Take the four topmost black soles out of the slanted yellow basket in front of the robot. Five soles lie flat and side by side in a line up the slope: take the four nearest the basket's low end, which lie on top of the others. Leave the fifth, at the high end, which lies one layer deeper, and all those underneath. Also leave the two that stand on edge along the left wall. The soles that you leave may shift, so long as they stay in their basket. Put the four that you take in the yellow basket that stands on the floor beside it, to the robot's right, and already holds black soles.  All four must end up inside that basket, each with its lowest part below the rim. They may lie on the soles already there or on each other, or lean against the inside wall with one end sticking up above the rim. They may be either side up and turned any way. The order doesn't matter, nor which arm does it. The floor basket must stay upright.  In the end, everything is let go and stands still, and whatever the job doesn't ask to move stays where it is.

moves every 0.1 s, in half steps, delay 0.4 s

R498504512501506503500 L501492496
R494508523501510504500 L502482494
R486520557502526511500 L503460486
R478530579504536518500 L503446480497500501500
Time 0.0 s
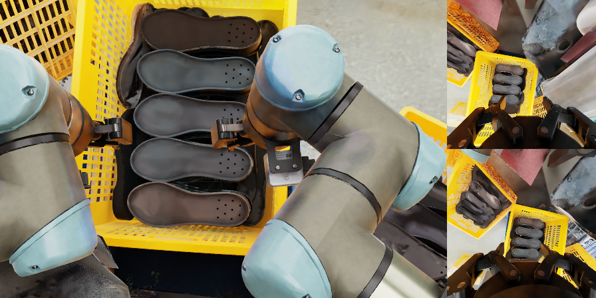C551 R514645375494589546401501487088 L450641370495585552400501490087

R470542615506552525500 L503432467495498502500
R467548630507558528500 L499426460494496504500
R464552644508564531500 L495420449495494507500
R464550644510564533500 L490418445495494509500
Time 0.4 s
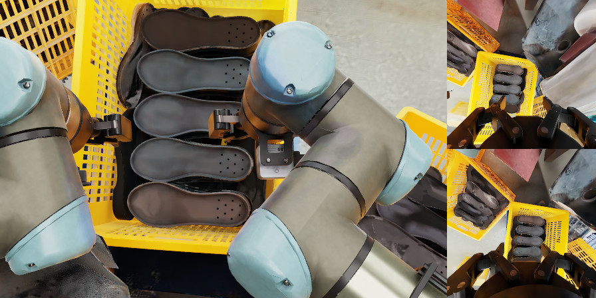C551 R513647381495588547400496497088 L451637368495586552400501490087

R463550646508564532500 L486420438494492511500
R463550646508564532500 L483426435492492512500
R461552645508564532500 L480436436492492512500
R462552644508566532500 L481442440493494513500
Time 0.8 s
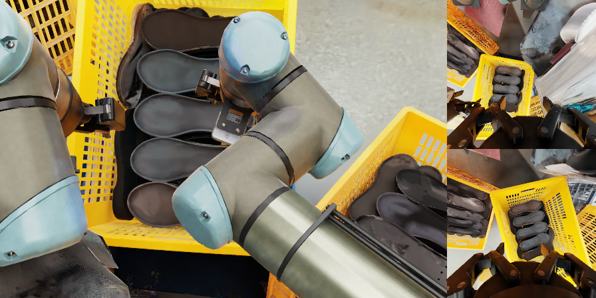C551 R506656404498585553408477532088 L450624360491587548401497488087

R465562640506562530500 L484460456494494511500
R468568639507558528500 L488472468497496508500
R470582632508550526500 L495486485
R472588628507548524500 L498494495
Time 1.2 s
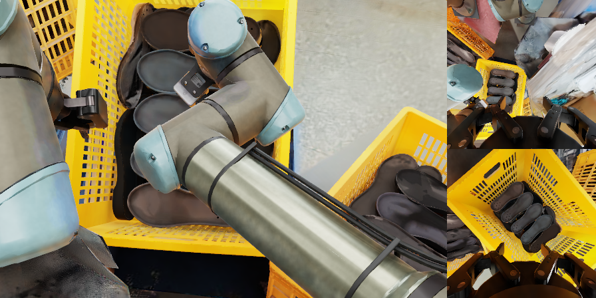C551 R500665431503582557435458563088 L447611349483588543402489483087

R475600618505542521500
R478606615504538518500
R483612608505532517500
R485614607504530514500
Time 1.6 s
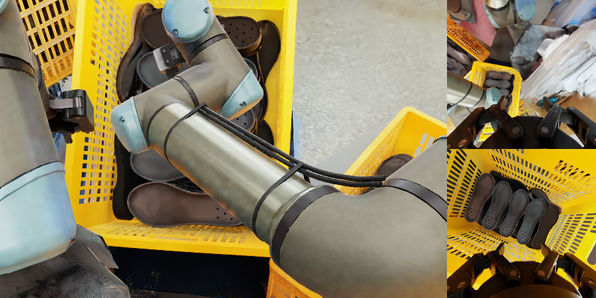C551 R494678456509581559469446579088 L445606344478588541403485481087

R494604589503520510500
R503592575501512504500
R508562549
R505544534
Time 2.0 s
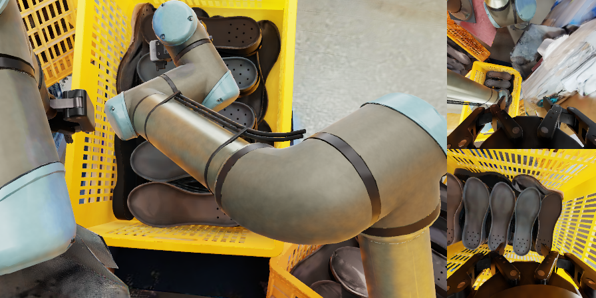C551 R490697476514580558494442581088 L445606344478588541403485481087

R502518513
R500508506
hold
hold
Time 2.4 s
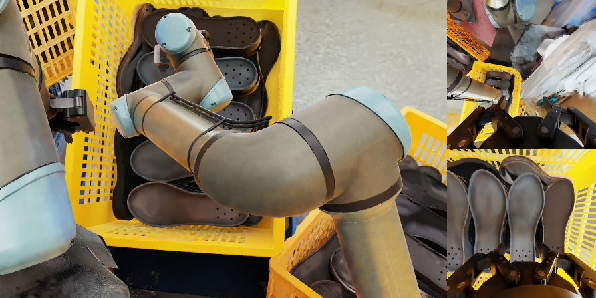C551 R490712489516580557502442581088 L446606344478588541403485481087

hold
hold
R502508507
R502514511
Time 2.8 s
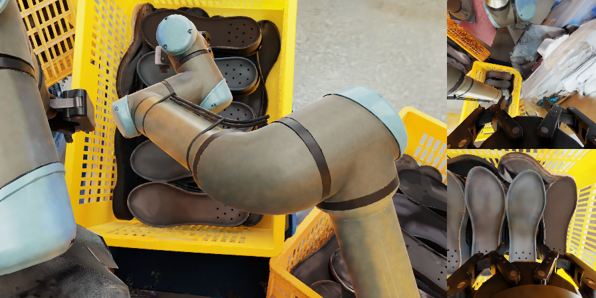C551 R490714490516580557502442581088 L446606344478588542403485481087

R503518516
R502516513
R501516515
R501516515
R503516516
R504514514
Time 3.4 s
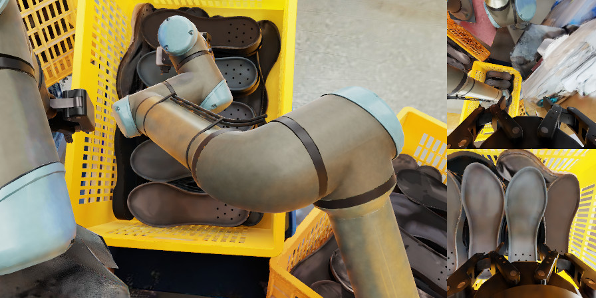C551 R490716492516580557502442581088 L446606344478588542403485481087

R502514513
R502514513
R501514509
R502510507
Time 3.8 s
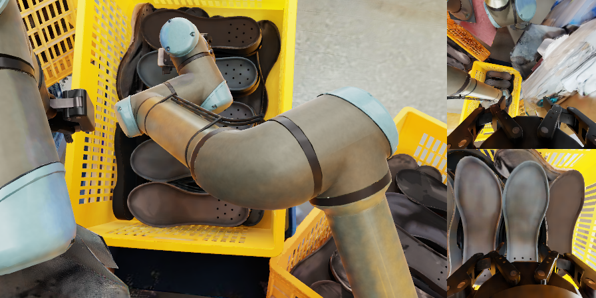C551 R491719494516580557502442581088 L446606344478588542403485481087

R501508504
R502508507
R502508507
R502508507
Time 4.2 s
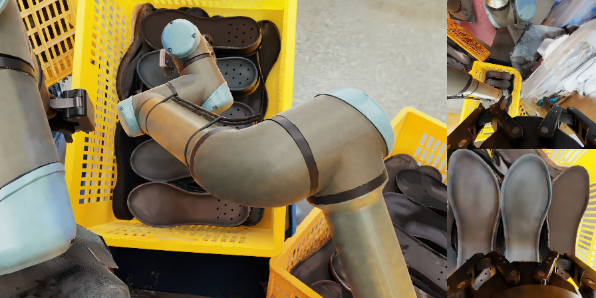C551 R491722496516580557502442581088 L446606344478588542403485481087

R500508506
R500508506
R502506507
R502506505
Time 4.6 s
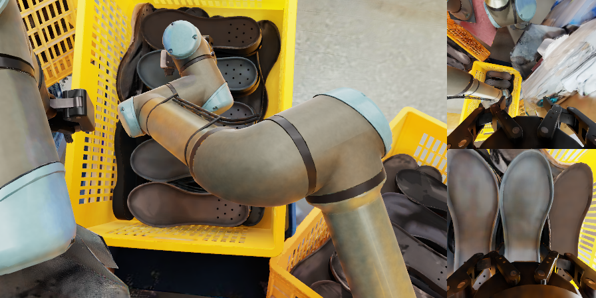C551 R492723497516580557502442581088 L446606344478588542403485481087

R502506505
R500508506
R501506504
R501504504
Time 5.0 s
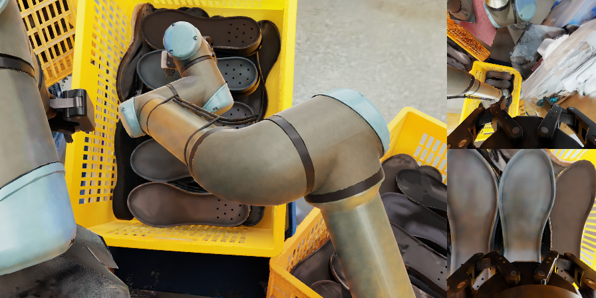C551 R492725498516580557502442581088 L446606344478588542403485481087

R500500500502500501478
R500500500502500501478
R499498497500500500479
R499498497500500500483
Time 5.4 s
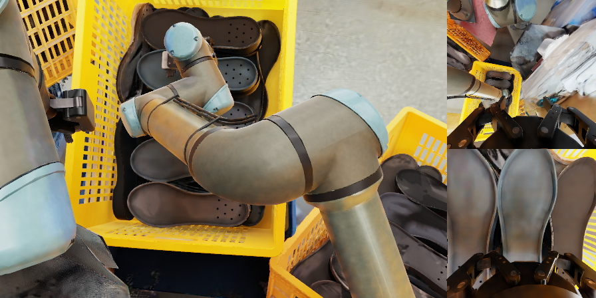C551 R492726499516580557502442581088 L446606344478588542403485481087

R499498497500500500483
R498498499500500500483
hold
hold
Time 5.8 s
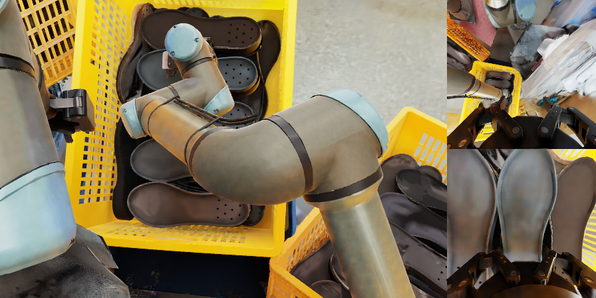C551 R492726499515580558502441581083 L446606344478588542403485481087

hold
hold
hold
hold
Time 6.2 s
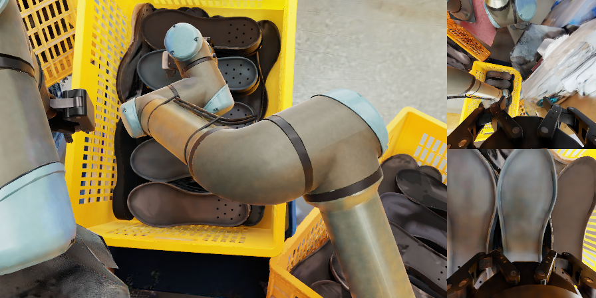C551 R492726499516580558502441581083 L446606344478588542403485481087

hold
R500486500
R502474501
R502436501
R502408501
R502378482497504503490
R503372463492510504490
R503374427483520505490
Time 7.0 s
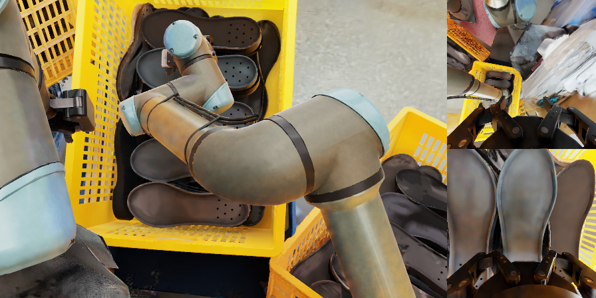C551 R492723499516580557502442581083 L446606344478588542403485481087

R502384403477526505490
R510394383473528505490
R510394381473528505490
R525404375473528505490
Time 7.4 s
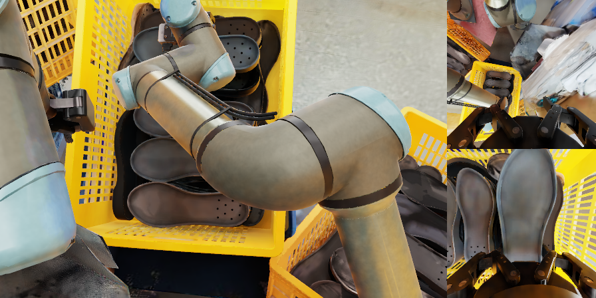C551 R492703494517583554506445583083 L446606344478588542403485481087

R533412372473526505490
R556432367475522504490
R568442369479520505490
R588468372482518504490
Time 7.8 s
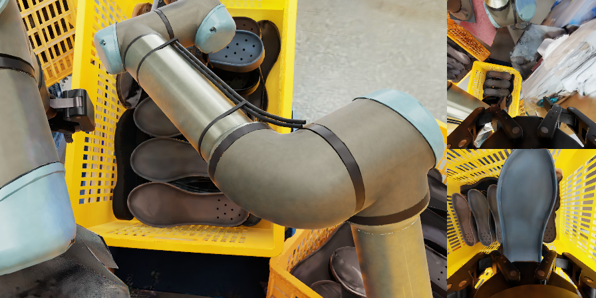C551 R494683473522591535522460589083 L445606344478588542403485481087

R597482375484514503490
R611504384489508502490
R615512390490506503490
R622528401494502504490
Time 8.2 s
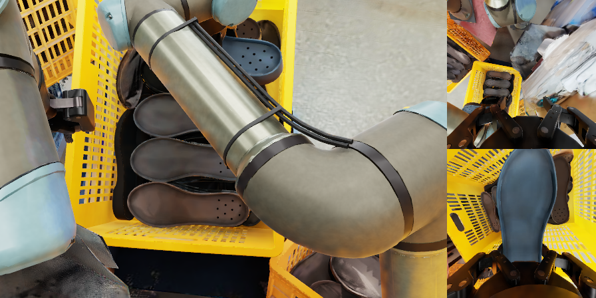C551 R504671449523596518536475590083 L446606344478588542403485481087

R623536406
R627544411497498501490
R624544413
R626546413497498501490
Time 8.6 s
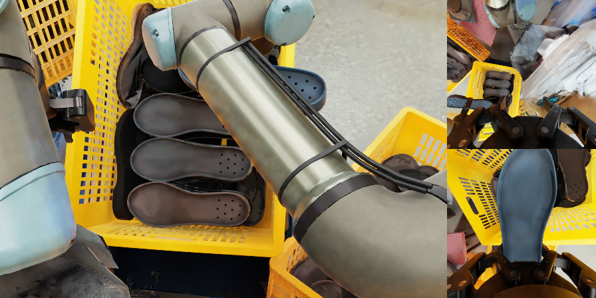C551 R523672428522597509541482589083 L446606344478588542403485481087

R627546411
R626548413497498503490
R624550413
R617562414497500503490
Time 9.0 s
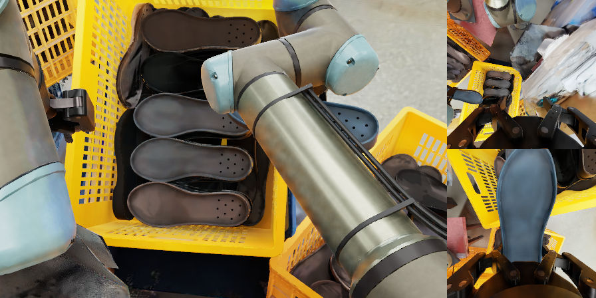C551 R546679411521598508541484590083 L446606344478588542403485481087

R615572415497502503490
R605590420497504503490
R597600424497506503490
R577618432496508505490
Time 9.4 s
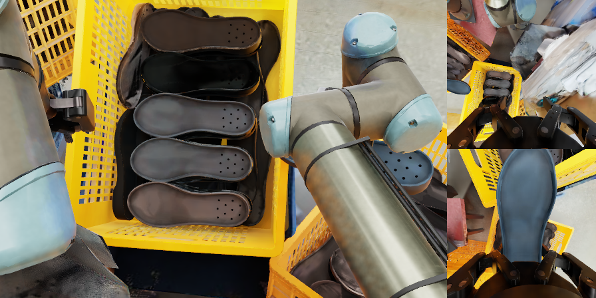C551 R569688395519598506540486591083 L446606344478588542403485481087

R566630439494510504490
R545646452494512504490
R532652458494514504490
R511656470494514506490
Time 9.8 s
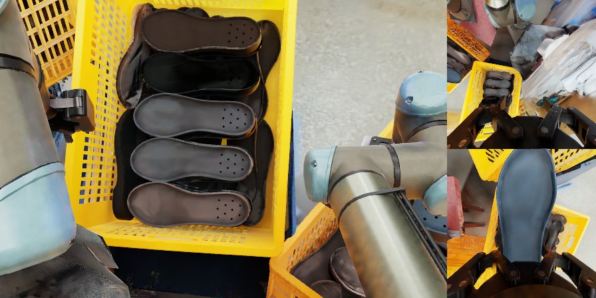C551 R587705381517598504542489590083 L446606344478588542403485481087

R500658475494516506490
R488660485494516506490
R486660486494518504490
R484658490494516504490
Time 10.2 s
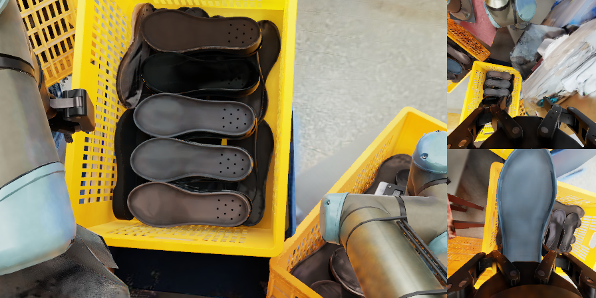C551 R595731372514599500549493587083 L446606344478588542403485481087

R484654490495514502490
R490630492495508502490
R494606494
R499568497
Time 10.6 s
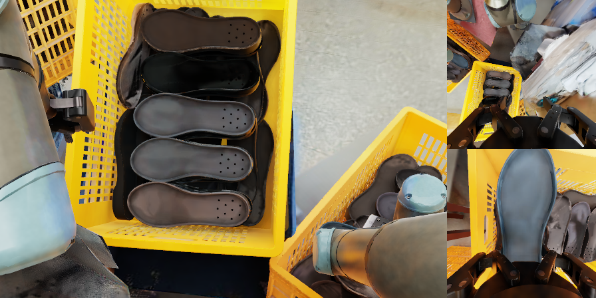C551 R593759369511599495558498582083 L446606344478588542403485481087

R502546501
R501520503
R502510501
hold
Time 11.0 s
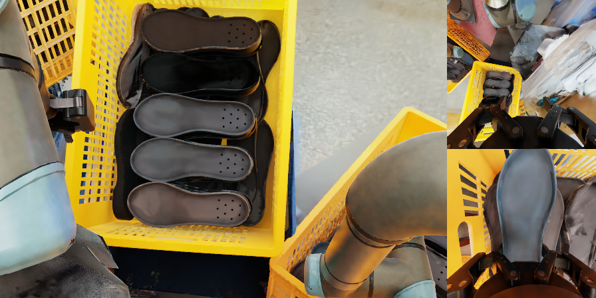C551 R591782368509599493562500579083 L446606344478588542403485481087

hold
R500500500500502500514
R500500500500500500505
R500488500500500500505
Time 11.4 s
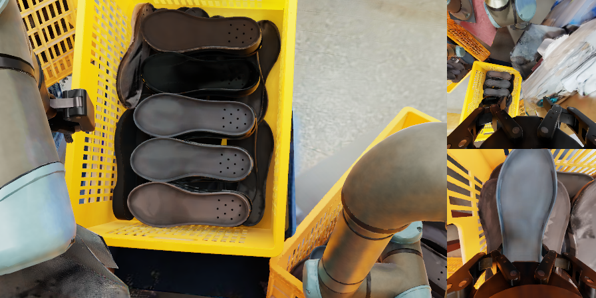C551 R591785368509599493562500579083 L446606344478588542403485481087

R499476502
R492440506
R486416510
R463388527508496501500
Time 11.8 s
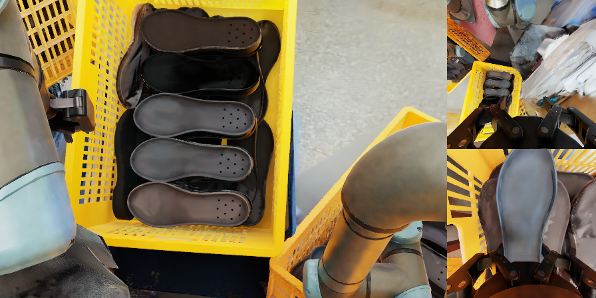C551 R591785368509599492562500579087 L446606344478588542403485481087

R444380539515490501500
R425374550520486498500
R421376550520484498500
R414378550520484497500
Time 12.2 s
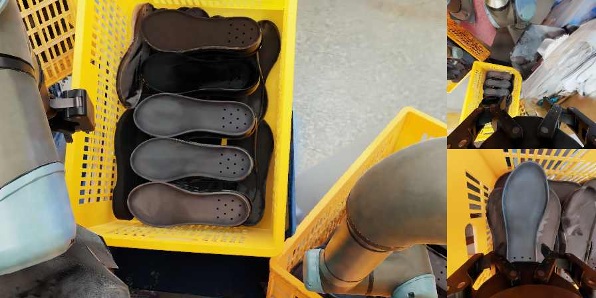C551 R590774370509599493562500579088 L446606344478588542403485481087

R412378550523482495500
R407380548525482494500
R406382545528480493500
R397386540529478489500
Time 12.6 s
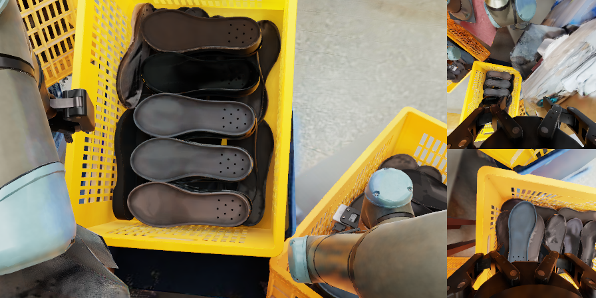C551 R577752378510599505554491583088 L446606344478588542403485481087

R394388537533476486500
R384398533536474483500
R380406534536472483500
R376430551531474484500
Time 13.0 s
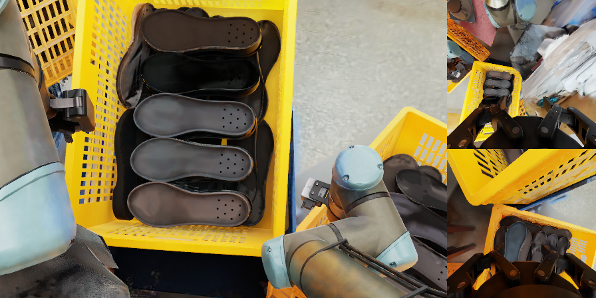C551 R560731387512597522543475587088 L446606344478588542403485481087

R375446570529478485500
R381472596523484489500
R388488607516486491500
R400510620508490494500
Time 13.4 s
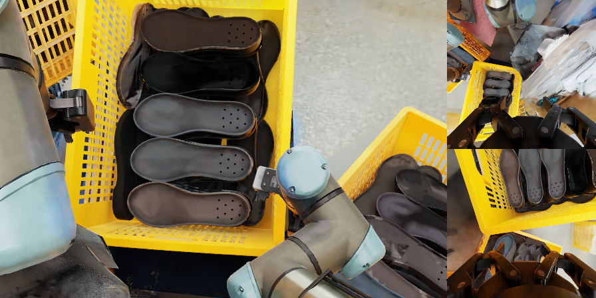C551 R539712393516588545525453584088 L446606344478588542403485481087

R405518623505494498500
R415530627
R420534629500498500500
R424540630
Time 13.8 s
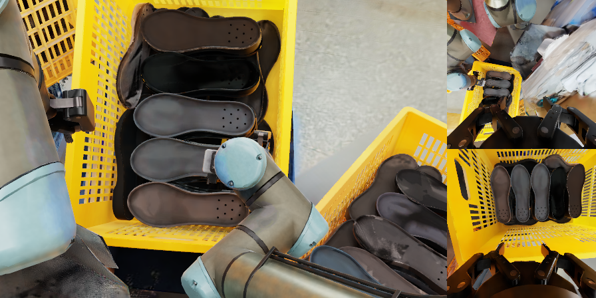C551 R517707411516580558512440579088 L446606344478588542403485481087

R426542631496498501500
R431550628
R438556627495500502500
R463566606
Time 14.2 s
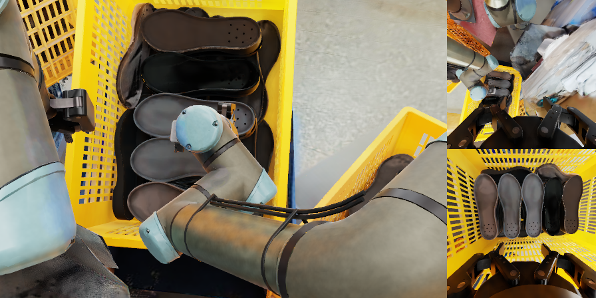C551 R502712434516579559510439579088 L446606344478588542403485481087

R482568587
R500558553
R503540535
R504518512
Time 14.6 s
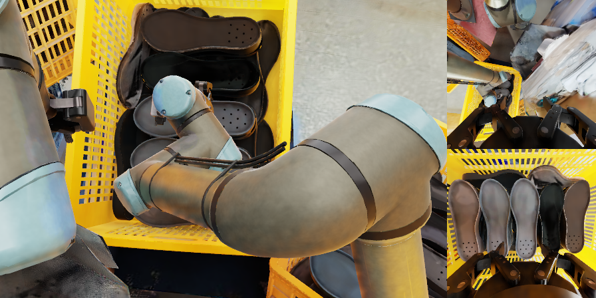C551 R489721457515580558510441580088 L446606344478588542403485481087

R501508504
hold
hold
R500506506
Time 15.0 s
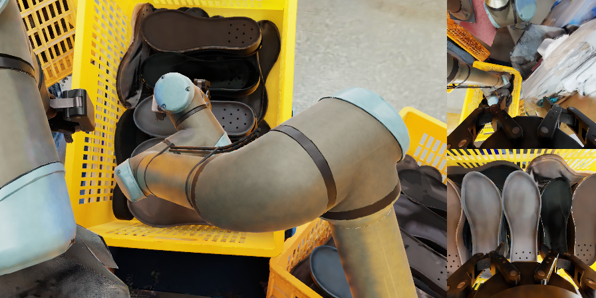C551 R489731467515581557510441580088 L446606344478588542403485481087

R500512511
R501518515
R502514511
R502514513501502498500
R504514514
R503518516
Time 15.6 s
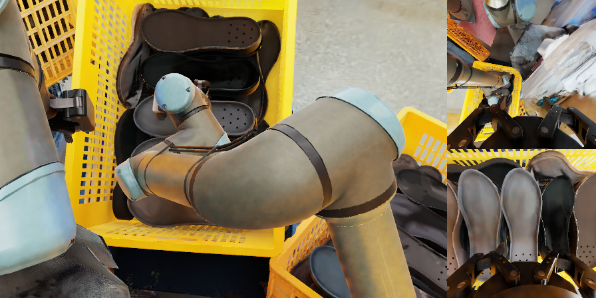C551 R489732469514581557510441580088 L446606344478588542403485481087

R504514512
R502514511
R505514510
R503514510
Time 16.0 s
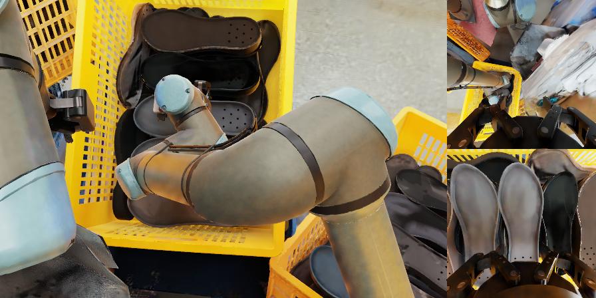C551 R489735471516580557510441580088 L446606344478588542403485481087

R502510507
R502508507
R502508507
R502508507
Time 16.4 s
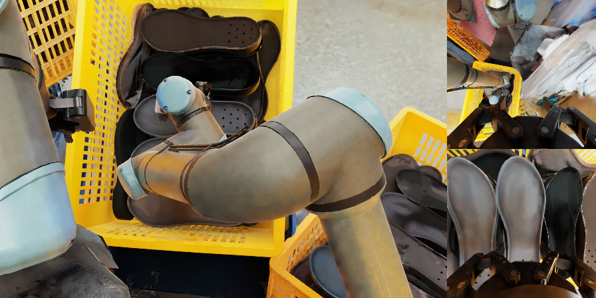C551 R489738473516580557510441580088 L446606344478588542403485481087

R502508507
R502508505
R502508505
R502508505
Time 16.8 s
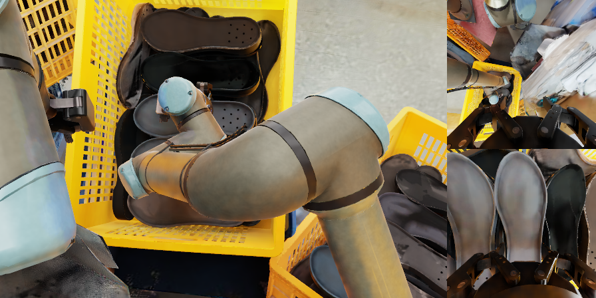C551 R490739474516580557510441580088 L446606344478588542403485481087

R504508508
R502508507
R502508507
R501506504
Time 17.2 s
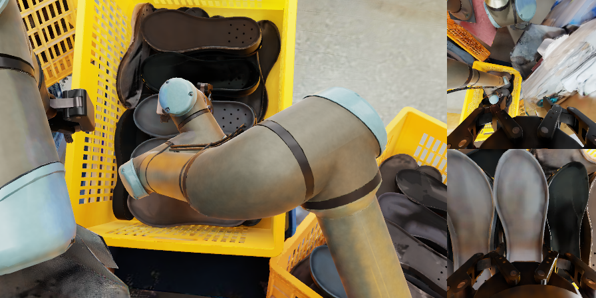C551 R490741475516580557510441580088 L446606344478588542403485481087

R503504503
R502500501498500499478
R500498500498500499478
R500498500498500499479
